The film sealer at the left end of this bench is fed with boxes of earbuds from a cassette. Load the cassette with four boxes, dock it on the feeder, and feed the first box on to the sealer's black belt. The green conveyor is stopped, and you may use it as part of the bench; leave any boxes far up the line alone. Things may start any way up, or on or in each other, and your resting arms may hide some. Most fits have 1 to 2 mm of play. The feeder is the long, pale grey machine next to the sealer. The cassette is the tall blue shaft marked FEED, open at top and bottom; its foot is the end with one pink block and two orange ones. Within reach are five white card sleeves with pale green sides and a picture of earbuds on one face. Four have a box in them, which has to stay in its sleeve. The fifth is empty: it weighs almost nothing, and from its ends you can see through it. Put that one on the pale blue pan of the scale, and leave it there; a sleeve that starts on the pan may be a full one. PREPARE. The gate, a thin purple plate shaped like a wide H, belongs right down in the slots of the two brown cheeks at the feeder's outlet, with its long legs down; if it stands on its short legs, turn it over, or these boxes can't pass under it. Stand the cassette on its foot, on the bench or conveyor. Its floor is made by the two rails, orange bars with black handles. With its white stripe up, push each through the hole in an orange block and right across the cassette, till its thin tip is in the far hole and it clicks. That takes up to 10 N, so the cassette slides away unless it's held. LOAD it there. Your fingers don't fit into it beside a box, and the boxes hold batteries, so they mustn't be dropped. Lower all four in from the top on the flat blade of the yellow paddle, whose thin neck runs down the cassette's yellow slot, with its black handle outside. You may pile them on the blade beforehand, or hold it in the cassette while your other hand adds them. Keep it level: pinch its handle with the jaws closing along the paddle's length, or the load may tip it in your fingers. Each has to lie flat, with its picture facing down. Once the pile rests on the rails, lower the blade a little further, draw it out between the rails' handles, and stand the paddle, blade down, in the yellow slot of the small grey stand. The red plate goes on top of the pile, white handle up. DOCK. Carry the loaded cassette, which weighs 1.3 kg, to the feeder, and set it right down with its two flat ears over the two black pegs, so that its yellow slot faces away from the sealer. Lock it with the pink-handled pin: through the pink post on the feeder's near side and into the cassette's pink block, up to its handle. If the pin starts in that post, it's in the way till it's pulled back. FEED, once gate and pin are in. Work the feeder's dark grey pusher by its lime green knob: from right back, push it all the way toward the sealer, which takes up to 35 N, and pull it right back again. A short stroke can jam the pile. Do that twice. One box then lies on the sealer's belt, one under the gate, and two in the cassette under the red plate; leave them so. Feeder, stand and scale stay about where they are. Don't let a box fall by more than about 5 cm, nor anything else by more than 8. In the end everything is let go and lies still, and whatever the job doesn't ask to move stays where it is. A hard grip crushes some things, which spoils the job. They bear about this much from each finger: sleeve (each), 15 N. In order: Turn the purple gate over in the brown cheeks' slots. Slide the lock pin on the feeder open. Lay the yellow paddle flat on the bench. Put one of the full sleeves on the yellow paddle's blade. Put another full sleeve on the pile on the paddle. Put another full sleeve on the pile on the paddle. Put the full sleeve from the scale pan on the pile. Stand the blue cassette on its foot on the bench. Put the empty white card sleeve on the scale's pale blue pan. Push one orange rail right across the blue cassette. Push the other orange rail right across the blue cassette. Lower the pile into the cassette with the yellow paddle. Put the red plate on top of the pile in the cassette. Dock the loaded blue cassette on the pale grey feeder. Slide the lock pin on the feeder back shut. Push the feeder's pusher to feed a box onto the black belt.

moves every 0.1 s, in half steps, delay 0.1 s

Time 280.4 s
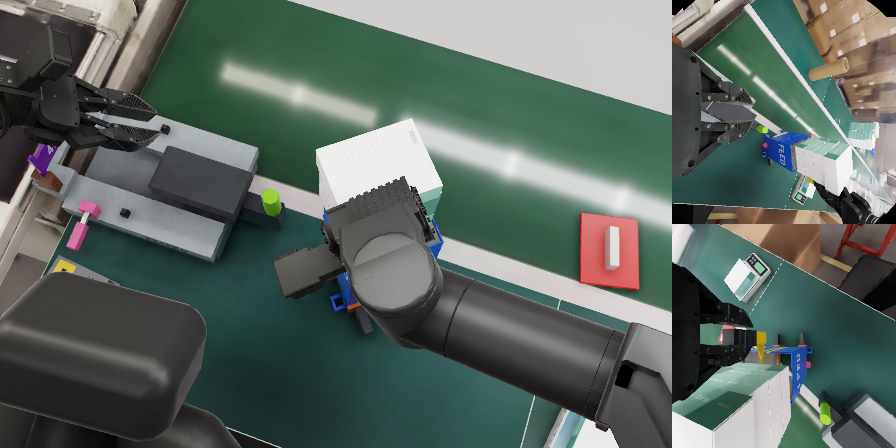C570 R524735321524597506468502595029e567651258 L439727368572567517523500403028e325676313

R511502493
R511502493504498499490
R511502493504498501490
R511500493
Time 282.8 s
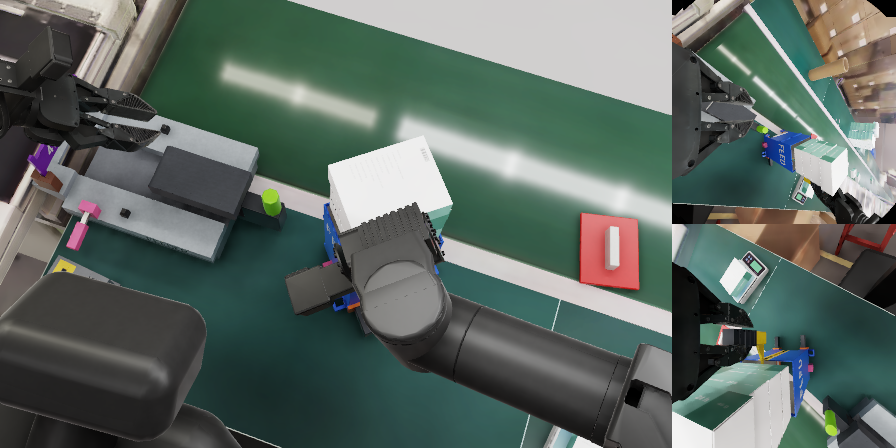C570 R527740318524597508470500595029e569655254 L439727368572567517523500403028e325676313

R499516496
R499514496
R499516498
R499512498
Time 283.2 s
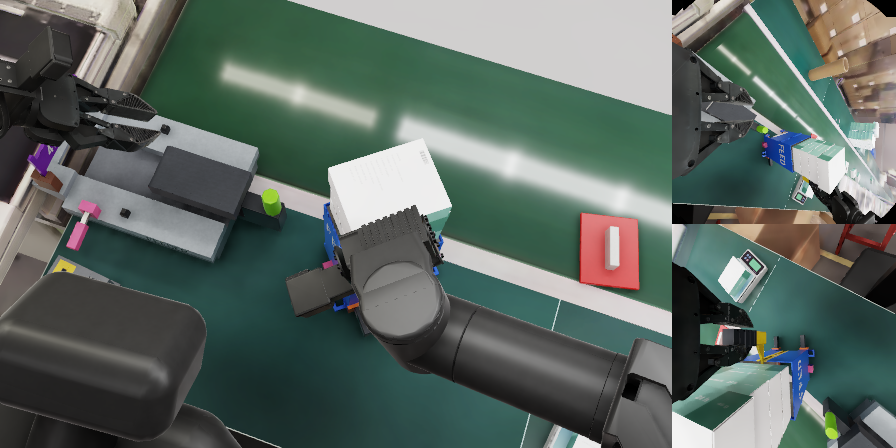C570 R527742318524597508470500595029e569656255 L439727368572567517523500403028e325676313

R499506496
R499504498
R499504498
R499504498
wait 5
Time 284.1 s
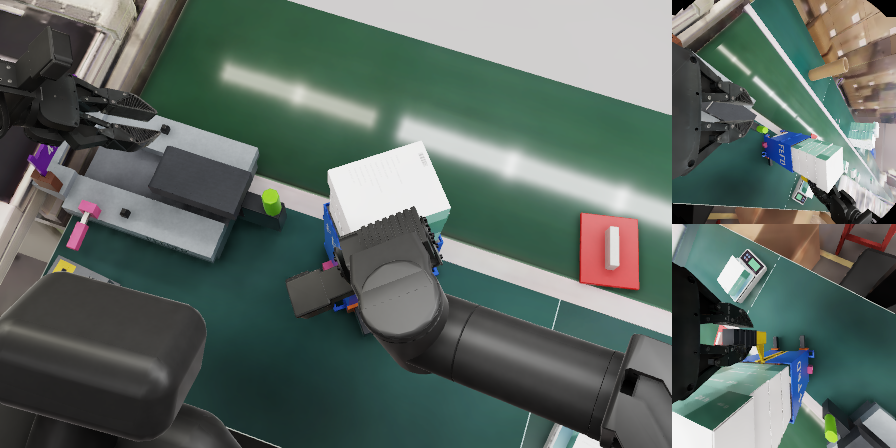C570 R527743318524597508469500595029e569656256 L439727368572567517523500403028e325676313

R500516500502502499490
R499532502
R498540499498504501490
R497540497498506501490
R500540500
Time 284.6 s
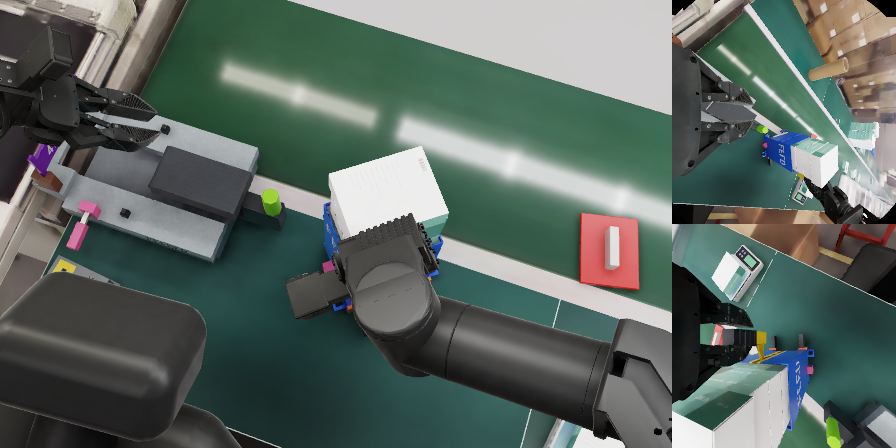C570 R526749319524597508472499596029e568657260 L439727368572567517523500403028e325676313

R499540498498504501490
R499540498
R499540498
R501542498
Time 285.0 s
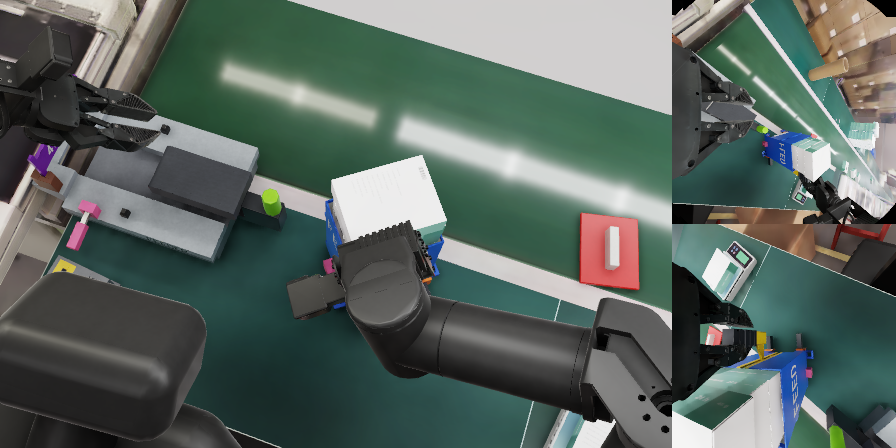C570 R526757319524597507474499597029e568660264 L439727368572567517523500403028e325676313

R501542498
R501540498
R499540498
R499540498
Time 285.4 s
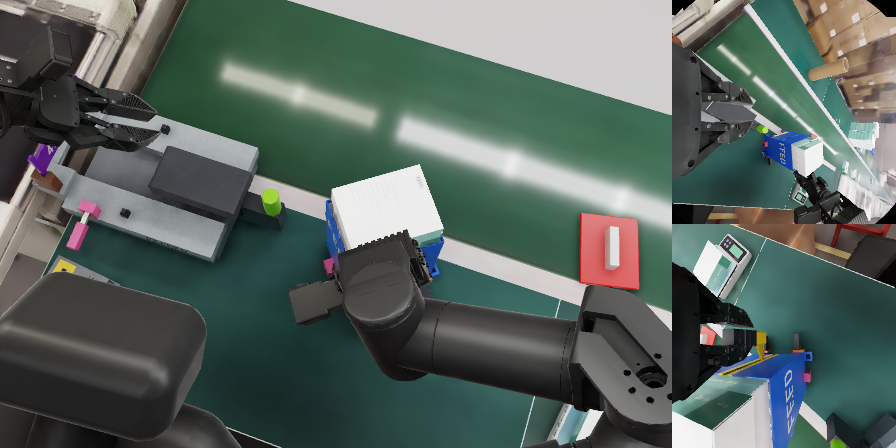C570 R526765319524597507474499597029e567663268 L439727368572567517523500403028e325676313

R501542496
R501540496
R499540496e492514523
R499542498e490516525
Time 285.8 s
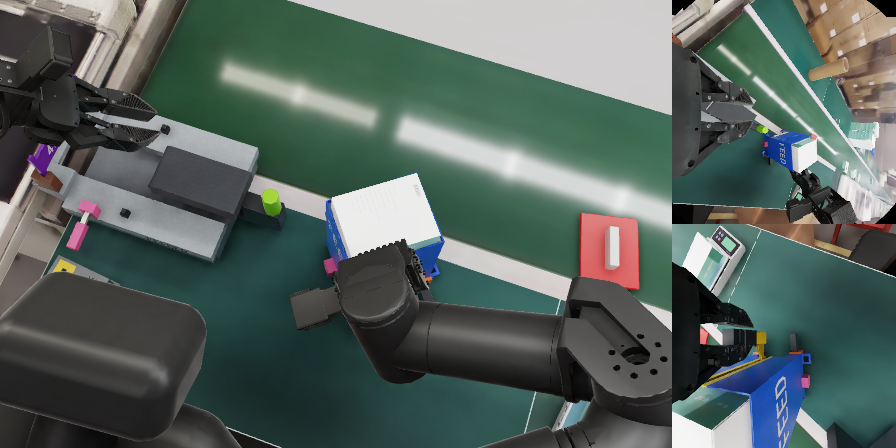C570 R526772319524597507474499597029e566667272 L439727368572567517523500403028e325676313

R501544496
R501548496
R501550496
R499550498
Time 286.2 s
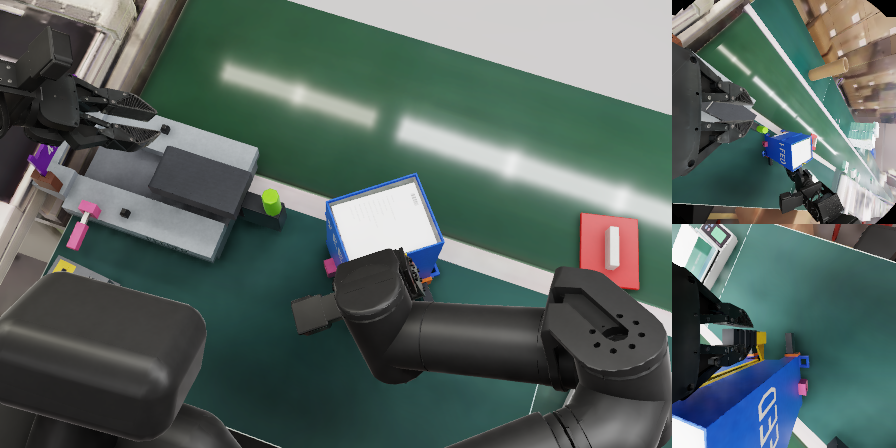C570 R526781319524597507474499597029e565671276 L439727368572567517523500403028e325676313

R498546499
R498528499
R498522501
R499522504
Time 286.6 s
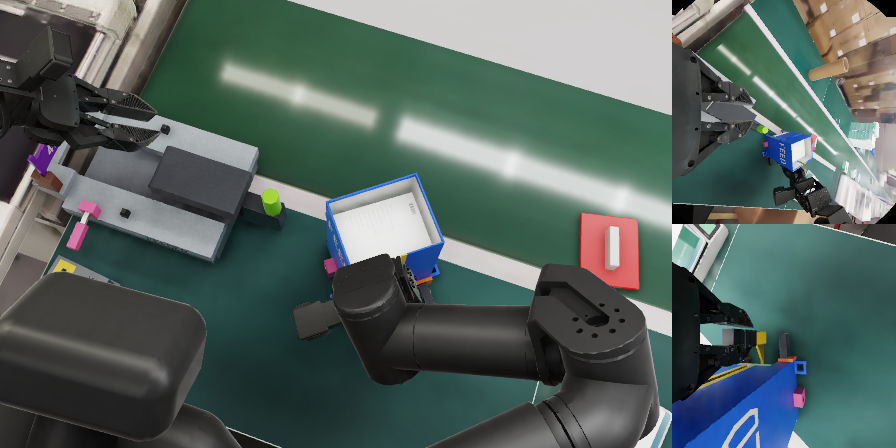C570 R526789319524597506474500597029e564676278 L439727368572567517523500403028e325676313

R498518501
R497518495
R498518494
R498518494
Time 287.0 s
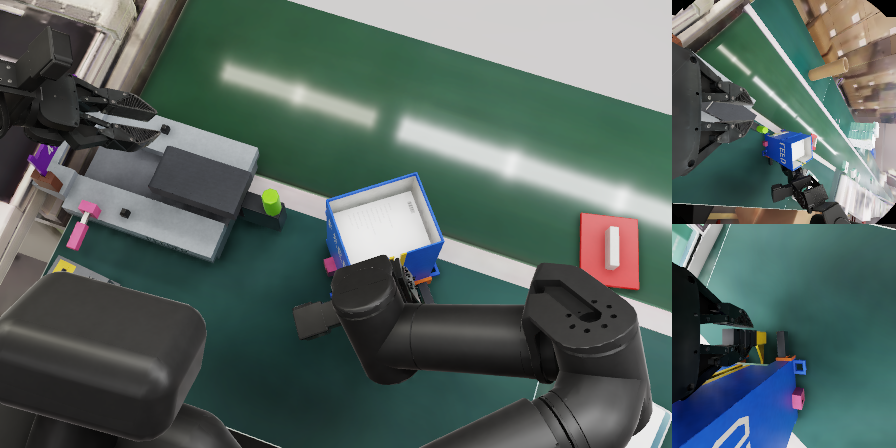C570 R526792320525597508474499597029e563679279 L439727368572567517523500403028e325676313

R498518492
R497518490
R499522490
R499524490
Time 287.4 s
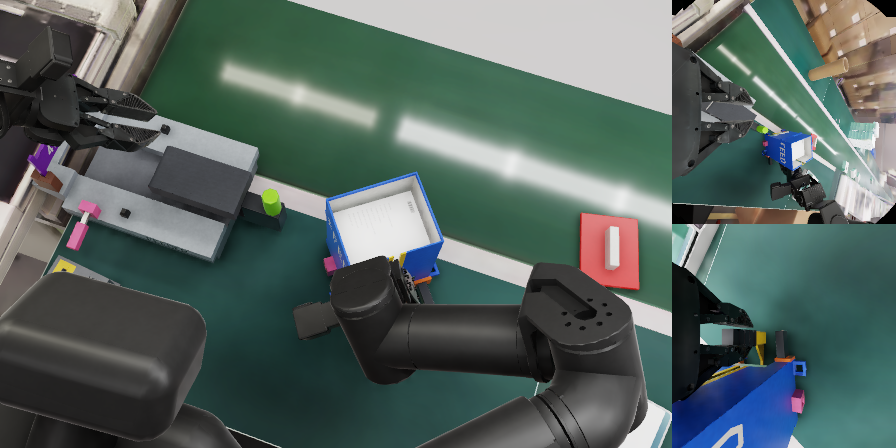C570 R526794320525597508475498597029e562680280 L439727368572567517523500403028e325676313

R500500500500500500490
R500500500
R501508496
R498504494
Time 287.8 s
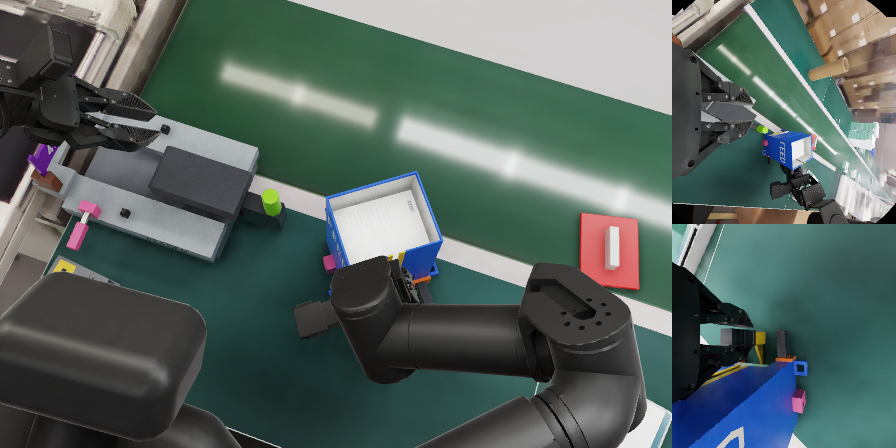C570 R526794321525596509475498597029e562680280 L439727368572567517523500403028e325676313

R498502494
R498502494
R501496481498498499490 L498502499
R506490469495496497490 L496504499
R511488456495496497490 L496506499498500501500
R514490451495496497490 L495506497
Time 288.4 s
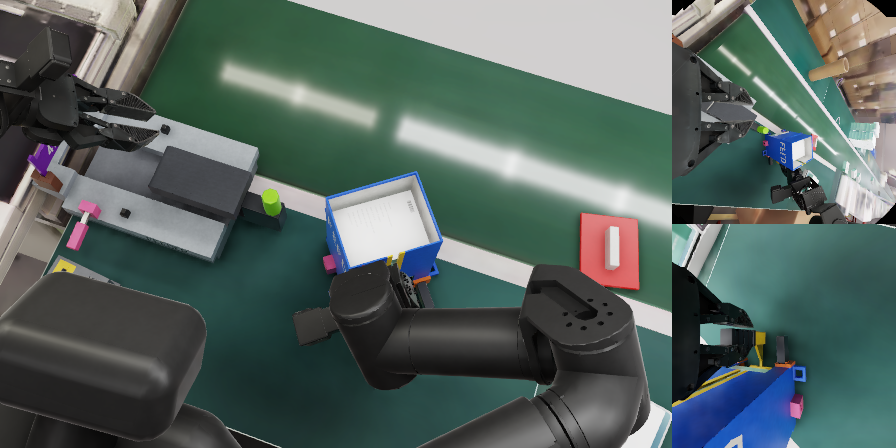C570 R527793318526596508473499596029e563679279 L438727368572567517523501403028e325677312

R516496438 L496506499
R521498432 L494506500
R522500426498500501490 L494504500498502499500
R522500428 L496504499
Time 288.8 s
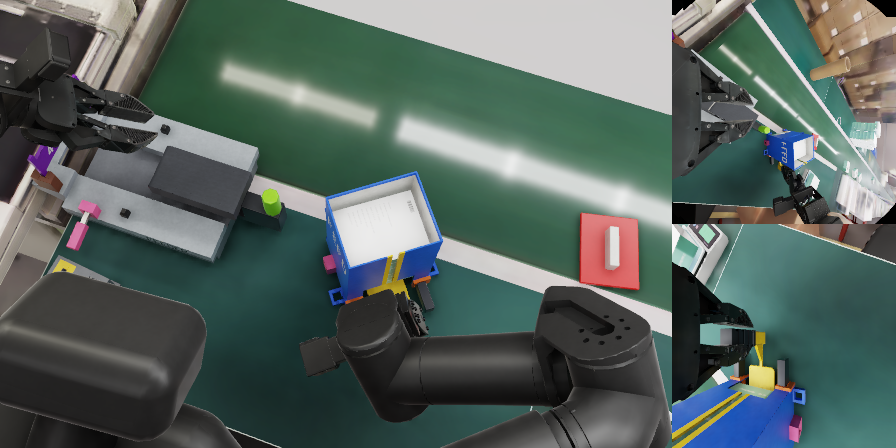C570 R530792307526596508470500596029e566676274 L437728368572567516522500402028e324677312

R524502425 L494504502
R522502426498500501490 L494504500
R516480438 L496504499
R513456449 L496504499
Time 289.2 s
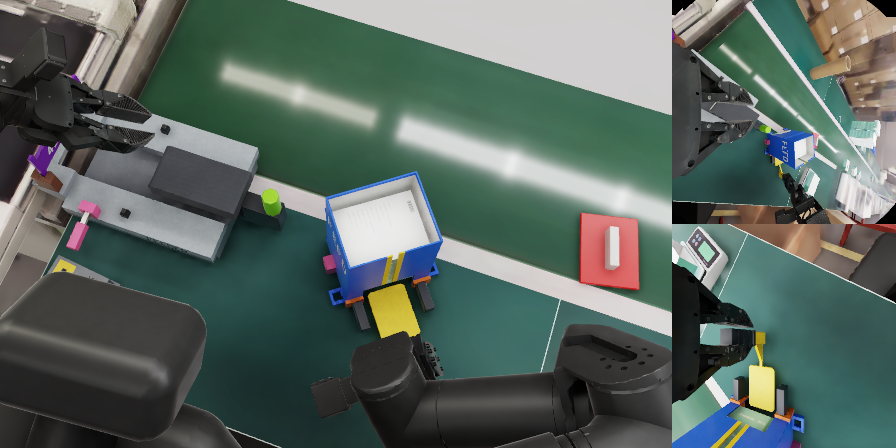C570 R534791294526596508470500595029e569673265 L436728368572567516522499402028e324677311

R487444466490510509490 L496504499
R465444468480520520490 L496504499
R453444488484524525490 L496502499
R451444496486526524490 L496502499
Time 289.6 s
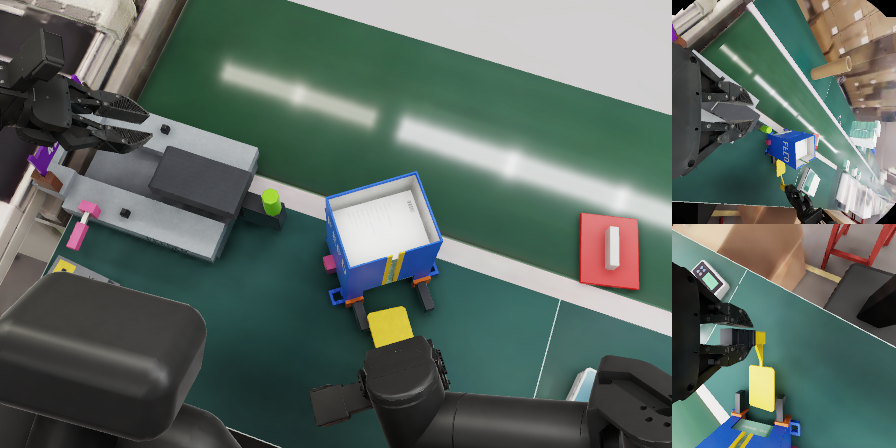C570 R531783286520598498476507597029e571666255 L436729368572567516522499402028e324677310

R449448497485526523490 L496502499
R446452498485526523490 L496502499
R442454499483524523490 L496502499
R440454501482524526490
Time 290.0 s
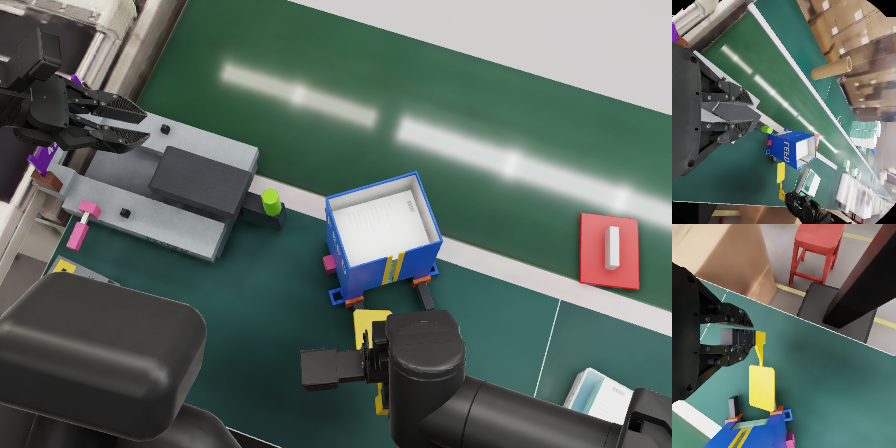C570 R519771283499598481494518598029e573668245 L435729369572567516522499402028e323677310

R466472505491514515490
R464472505491514513490 L498502499
R445466496482520519490e497484528 L496502499
R460472506489514513490
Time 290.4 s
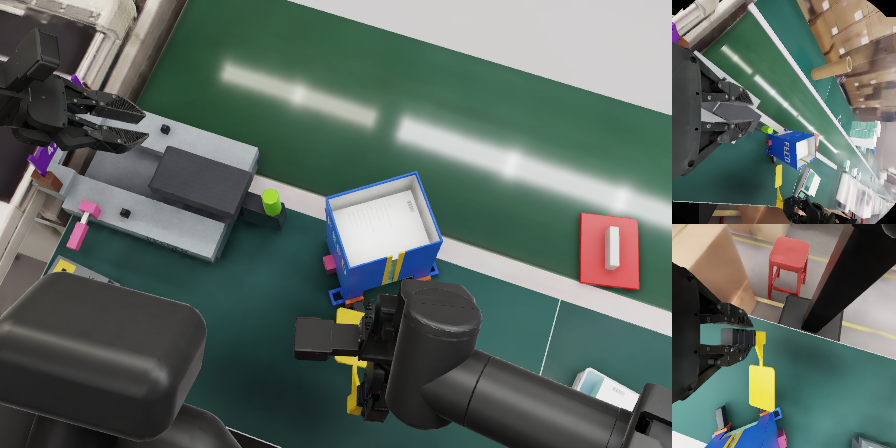C570 R510765283483595473504528596029e573669247 L434729369572567516522499402028e323677309

R463474510491514513490 L498500501
R445468502484518519490 L498500501498502501500
R456474506488514516490 L496500501
R455476508488512516490 L497500503
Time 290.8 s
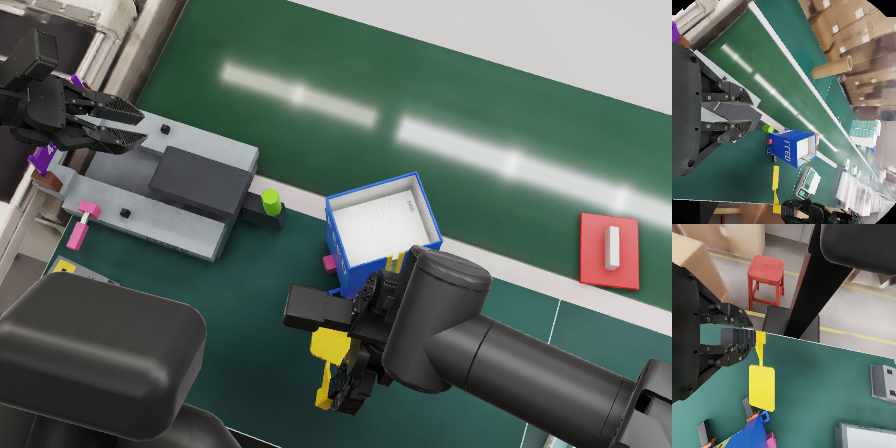C570 R500759284470590467511537592029e572666252 L434729368573567514521498402028e323678309

R441470505484516519490 L496500501
R450474507487514514490 L496500501
R451476509487514514490 L495502503
R440472508482516517490 L495502503
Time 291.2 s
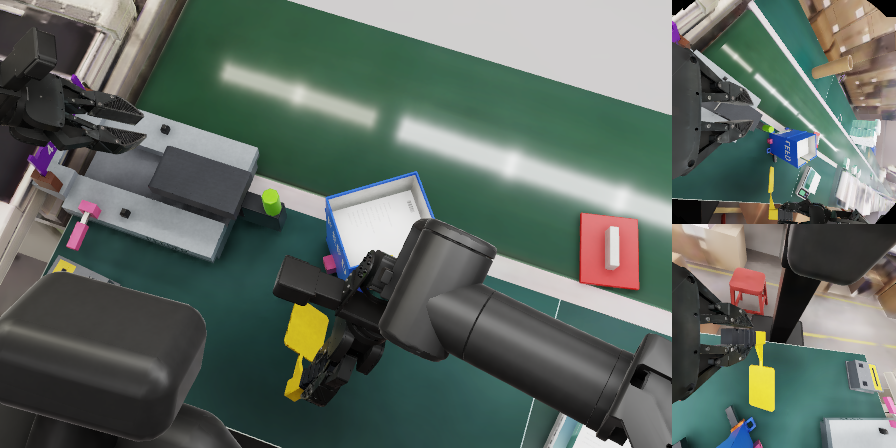C570 R490753286457582464516547587029e571665257 L433729368573567514521498402028e323678309

R446476508486514516490 L494500502
R445478511486514516490 L494500502
R437476511482516517490e486492539 L494500502
R443478511483514515490e486490539
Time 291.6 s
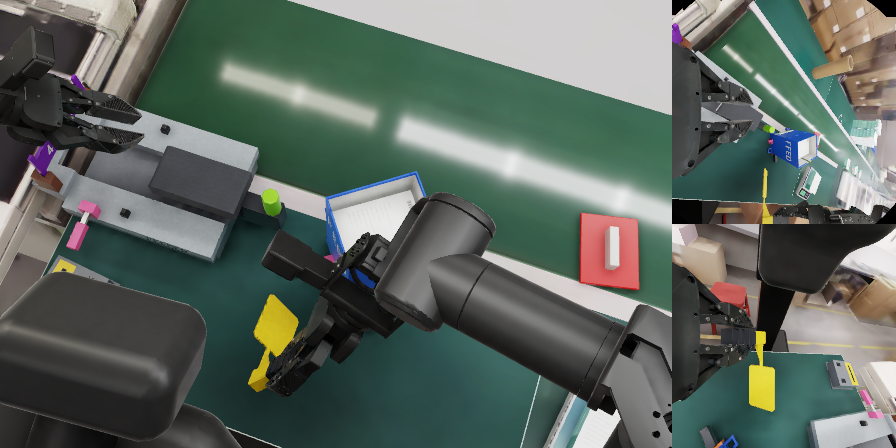C570 R478748288443572461519558579029e569665264 L433729369572567514521498402028e323678308

R445482512483514515490 L497500503
R436480515482516517490
R439482512483514515490 L497500503
R440482514483514515490 L496500501
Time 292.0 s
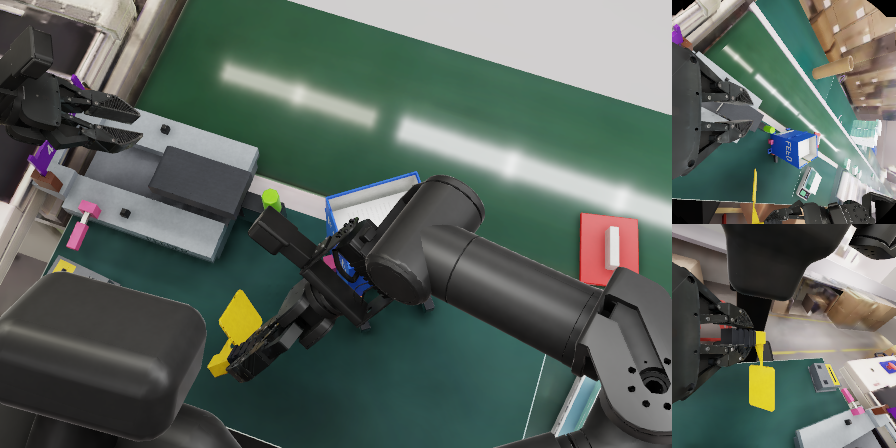C570 R466744292432561460521568570029e566665271 L432729369572568514521498402028e323678308

R434482518481514515490 L496502501
R438486515483514515490 L496502501
R436486517483514515490 L496502501500502500500
R432486518481516515490
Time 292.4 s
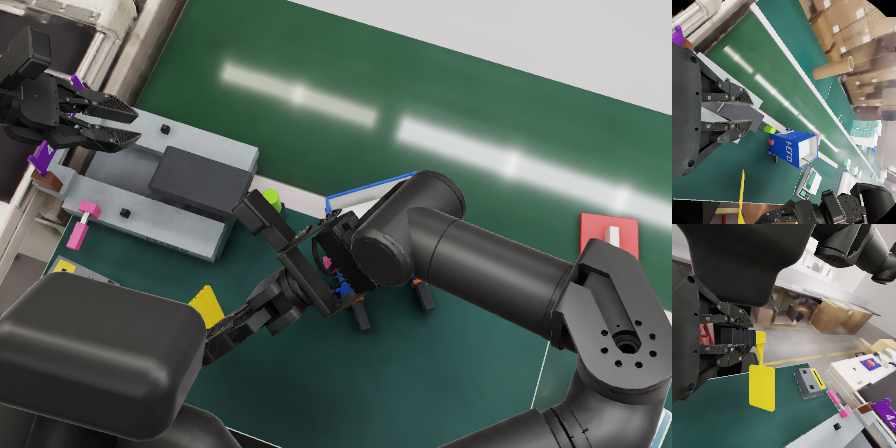C570 R454741296422550462520578560029e563668279 L432729369572567514521498402028e322678308

R437490519483516515490 L496500501
R438492516481516515490
R433492520479516516490e476524535 L496500501
R439494518483514513490e476522533
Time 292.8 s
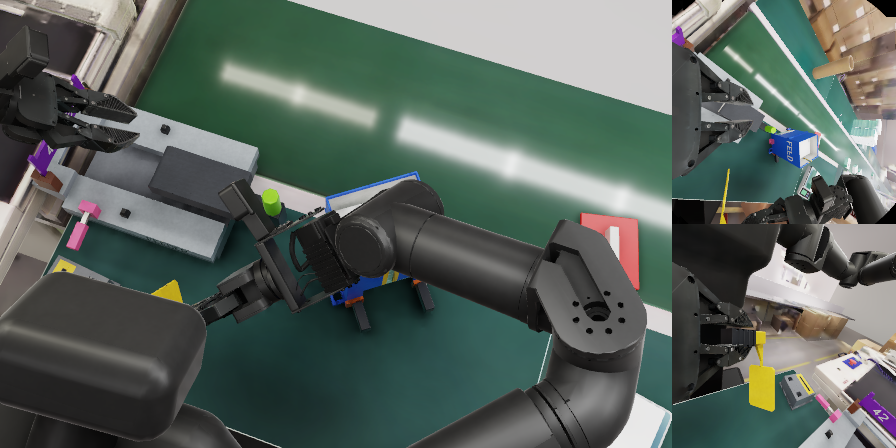C570 R440738300413537467518586548029e559673285 L431730369573567514520498402028e322678307

R439500520482516511490 L496500501
R436500523481520513490 L496500501
R441500518483516513490 L497502503
R441502520483516513490 L497502503
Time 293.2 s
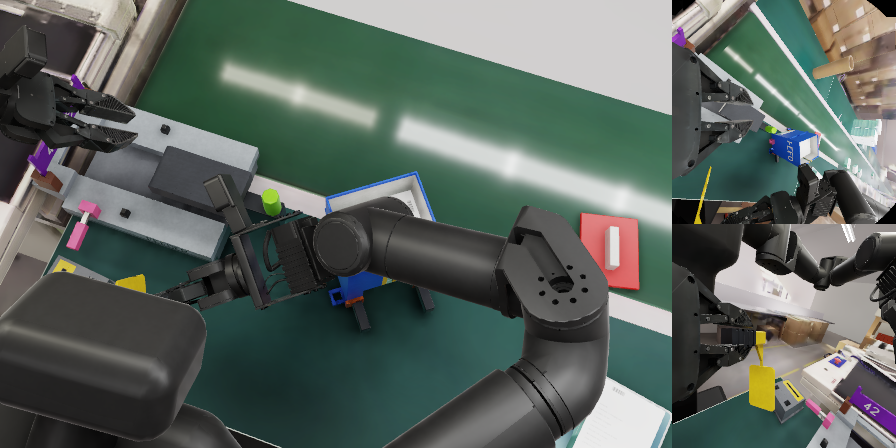C570 R429738305407527474516591537029e555678290 L430730369573567514520498402028e322678307

R434504526481520515490 L496502501
R444504521483518513490
R445508519482518511490 L496500501
R439510529481522513490 L496500501
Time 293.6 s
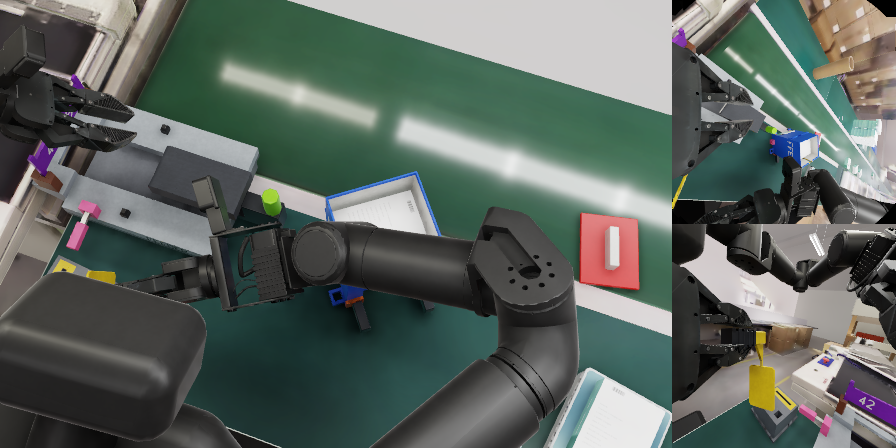C570 R416739311402516485512596524029e550688295 L430730369573567514520498402028e322678307

R449510520485518512490
R449514520485518512490 L496500501501500498500
R445514527483522513490 L496502501
R453516519484518510490 L496504499
